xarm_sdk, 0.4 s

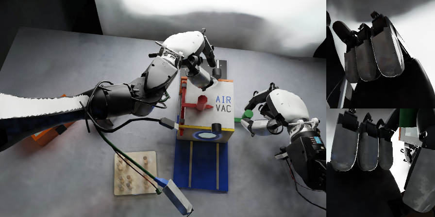R 489 -135 50, 11 94 -34, -99 12 0, 21, tips 47 94 67, 50 47 72, 28 75 5, 41 72 -10, 52 72 -28. L 545 -20 136, 12 -93 -35, 99 13 -1, 34, tips 35 -101 74, 37 -40 76, 22 -73 10, 36 -72 -4, 50 -71 -18. Camera 163 20 731, 40 9 -91, 21 -98 0
right.set_servo_cartesian([489.3, -134.7, 49.9, -179.7, 70.3, -96.4])
right.set_gripper_position(192)
right.move_thumb(46.7, 94.4, 66.5)
right.move_index(49.6, 46.9, 71.6)
right.move_middle(28.0, 74.7, 4.9)
right.move_ring(41.3, 72.3, -9.6)
right.move_little(52.3, 71.8, -27.6)
left.set_servo_cartesian([544.9, -20.3, 135.9, -178.7, 69.6, 98.9])
left.set_gripper_position(310)
left.move_thumb(35.2, -101.2, 73.8)
left.move_index(36.6, -40.1, 76.1)
left.move_middle(21.5, -72.9, 10.3)
left.move_ring(35.7, -72.0, -3.6)
left.move_little(50.5, -70.6, -17.6)

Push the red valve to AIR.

right.set_servo_cartesian([489.3, -134.7, 49.9, -179.6, 70.3, -96.4])
right.set_gripper_position(0)
right.move_thumb(46.8, 94.3, 66.5)
left.set_servo_cartesian([487.5, 13.6, 172.8, -180.5, 75.8, 98.2])
left.set_gripper_position(433)
left.move_thumb(34.9, -103.5, 74.3)
left.move_index(36.3, -37.6, 76.7)
